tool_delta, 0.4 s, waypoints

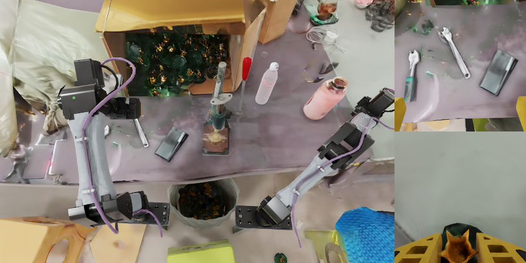R 779 851 571, 64 48 60, 68 2 -73, 26. L -246 615 394, 1 88 47, 100 -1 -1, 93. Camera 929, 0 89 46, 100 0 0

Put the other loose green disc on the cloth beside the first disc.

R451476333508511495474 L500500500
